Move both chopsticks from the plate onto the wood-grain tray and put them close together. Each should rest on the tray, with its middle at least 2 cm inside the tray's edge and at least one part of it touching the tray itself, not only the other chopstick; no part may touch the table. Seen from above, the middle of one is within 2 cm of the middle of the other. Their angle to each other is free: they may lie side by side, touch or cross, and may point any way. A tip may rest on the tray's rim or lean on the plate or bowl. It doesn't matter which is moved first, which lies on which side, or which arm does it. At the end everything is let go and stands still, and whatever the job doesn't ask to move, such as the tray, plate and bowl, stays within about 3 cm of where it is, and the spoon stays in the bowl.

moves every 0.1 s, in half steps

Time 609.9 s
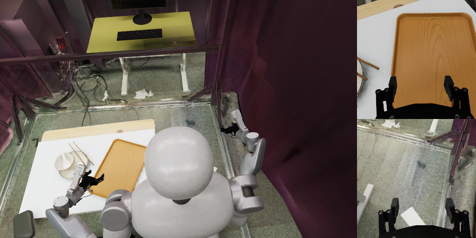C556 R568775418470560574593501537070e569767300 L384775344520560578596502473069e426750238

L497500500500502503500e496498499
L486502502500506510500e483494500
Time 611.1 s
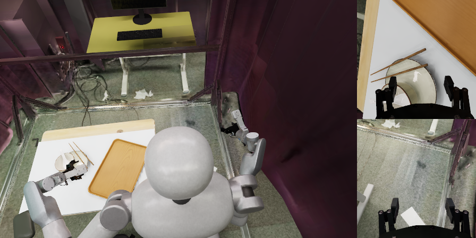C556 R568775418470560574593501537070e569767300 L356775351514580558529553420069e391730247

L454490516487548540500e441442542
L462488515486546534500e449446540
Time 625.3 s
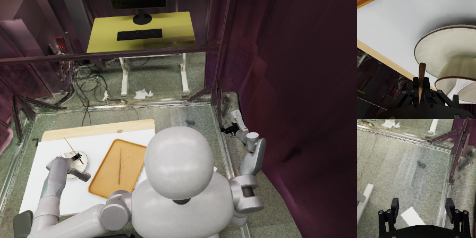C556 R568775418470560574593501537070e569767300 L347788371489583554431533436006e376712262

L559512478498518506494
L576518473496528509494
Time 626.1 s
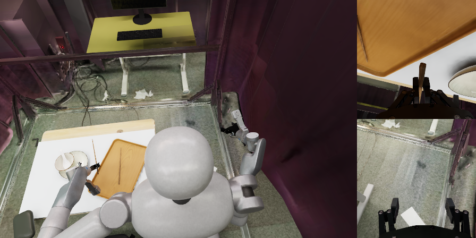C556 R568775418470560574593501537070e569767300 L374796361499585552407518468006e380713253

L566526476494530508494
L567528474496530509494
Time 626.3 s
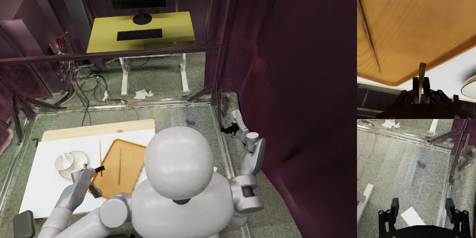C556 R568775418470560574593501537070e569767300 L379798360501586551404515476006e380713252

L571530472496530509494
L577532471494528508494
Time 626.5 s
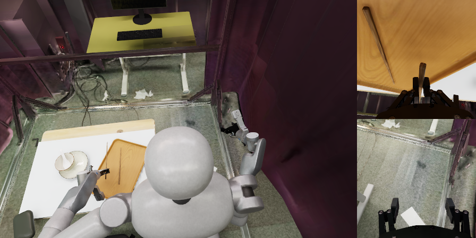C556 R568775418470560574593501537070e569767300 L388802356503587549401510488006e380711252

L569532475495522507494
L557532479497518505494
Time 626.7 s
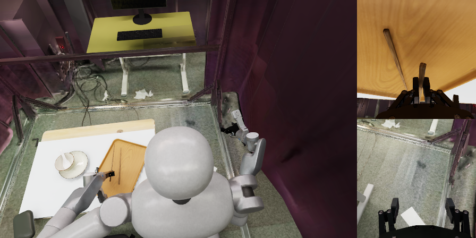C556 R568775418470560574593501537070e569767300 L394805354505588548400508495006e379710254

L540534485496510502494
L527532490
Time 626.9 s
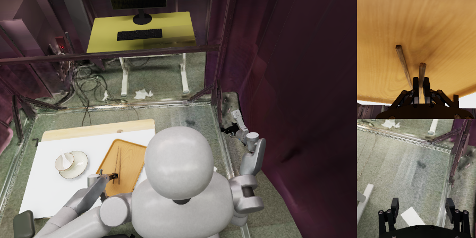C556 R568775418470560574593501537070e569767300 L398808352505588547400507497006e378709256

L514524498e495504514
L503518500e496506509
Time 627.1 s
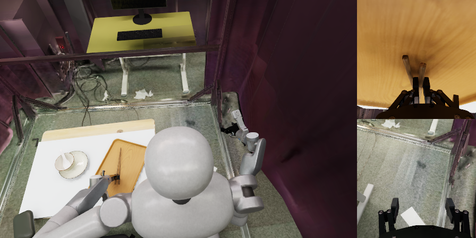C556 R568775418470560574593501537070e569767300 L400811352506588546400508498006e377709257

L497506505
L496502502
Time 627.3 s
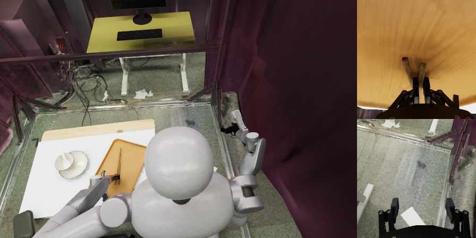C556 R568775418470560574593501537070e569767300 L400811352506588546400508498006e377710257

L496500502
hold
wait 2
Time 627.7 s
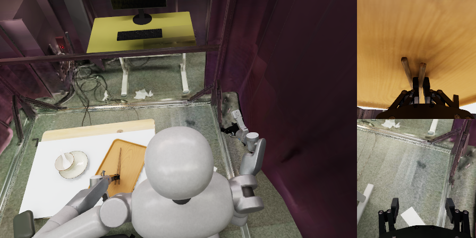C556 R568775418470560574593501537070e569767300 L399811352506588546400508498006e377710257

hold
hold
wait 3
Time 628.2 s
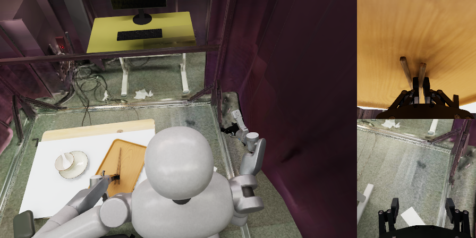C556 R568775418470560574593501537070e569767300 L399811352505588547400507498006e377709257

L502500501500500500514
L500500500500500500507
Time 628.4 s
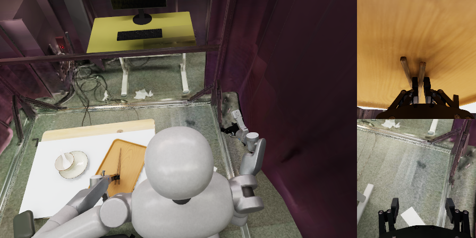C556 R568775418470560574593501537070e569767300 L399811352505588547400507498008e377709258

hold
L500498500
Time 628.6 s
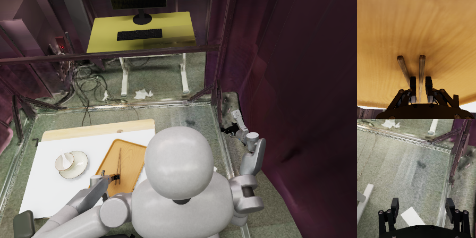C556 R568775418470560574593501537070e569767300 L399811352505588547400507498013e377709258

L501484496
L501468496
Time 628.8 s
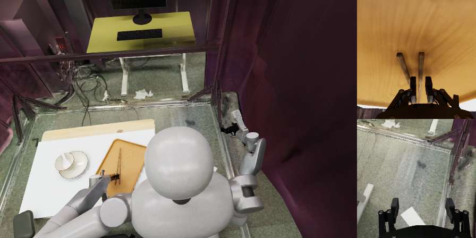C556 R568775418470560574593501537070e569767300 L399809352505588546400507498013e378710255

L504438483501500498540
L504414471502500501540
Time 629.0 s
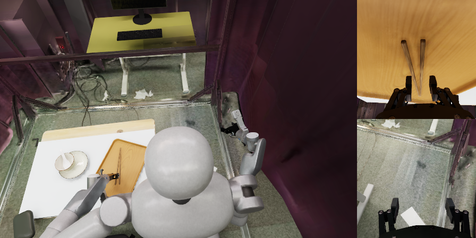C556 R568775418470560574593501537070e569767300 L399802350505588546400507499035e382710249

L502418462502498501540
L503428461501498498525
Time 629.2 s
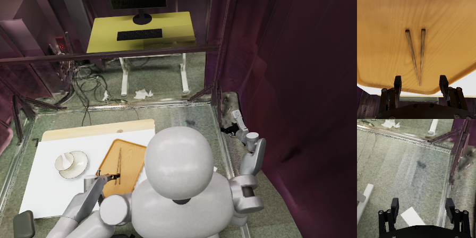C556 R568775418470560574593501537070e569767300 L400793346506588547400507498060e387710241

L502450467500498500513e550516443
L499466477e541520460
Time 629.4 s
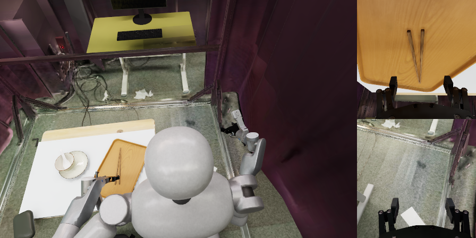C556 R568775418470560574593501537070e569767300 L400789342505589546400507498068e391711236

L501480496
L500492500
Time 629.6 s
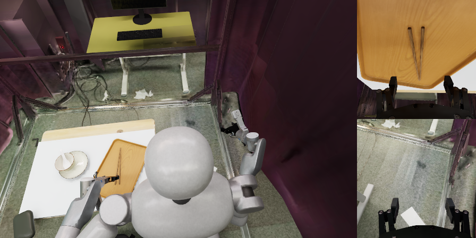C556 R568775418470560574593501537070e569767300 L400788342505588547400507498069e393712235

hold
hold
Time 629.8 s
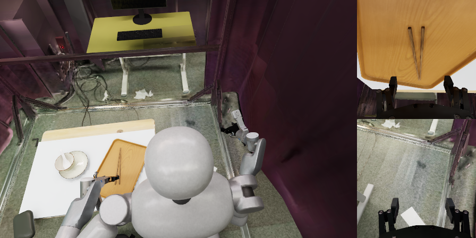C556 R568775418470560574593501537070e569767300 L400788342505588547400507498069e393712235

hold
hold
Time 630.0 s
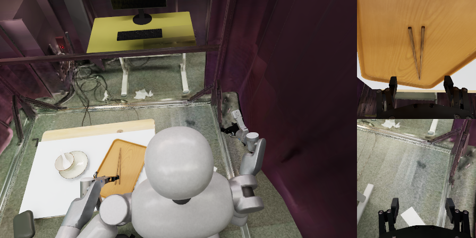C556 R568775418470560574593501537070e569767300 L400788342505588547400507498069e393712235

hold
hold
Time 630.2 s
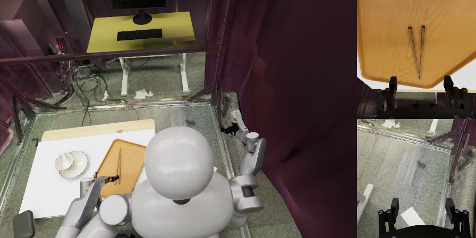C556 R568775418470560574593501537070e569767300 L400788342505588547400507498069e393712235

hold
hold
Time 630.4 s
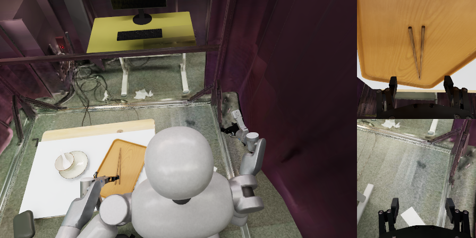C556 R568775418470560574593501537070e569767300 L400788342505588547400507498069e393712235

hold
hold
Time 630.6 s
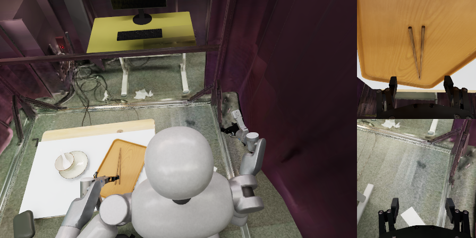C556 R568775418470560574593501537070e569767300 L400788342505588547400507498069e393712235

hold
hold
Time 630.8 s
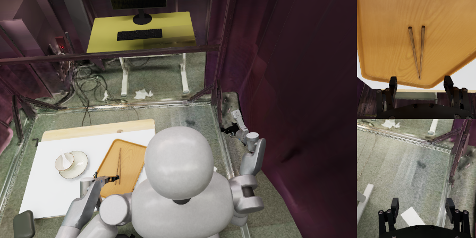C556 R568775418470560574593501537070e569767300 L400788342505588547400507498069e393712235

done
